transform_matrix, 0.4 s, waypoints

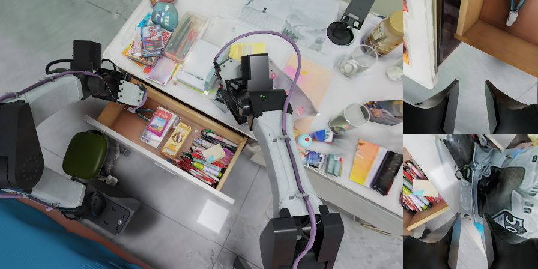R 428 14 338, 31 30 -90, 87 -48 14, 30. L 337 418 277, 42 1 -91, -89 -21 -41, 36. Camera 153 -3 1028, 22 12 -97, 47 -88 0
right matrix: 0.387 0.867 0.313 0.428 0.824 -0.478 0.305 0.014 0.414 0.140 -0.899 0.338; gripper: 0.030
left matrix: 0.195 -0.888 0.417 0.337 -0.978 -0.210 0.012 0.418 0.077 -0.410 -0.909 0.277; gripper: 0.036

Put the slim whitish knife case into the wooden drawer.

left matrix: 0.269 -0.882 0.387 0.320 -0.960 -0.278 0.035 0.437 0.077 -0.381 -0.921 0.325
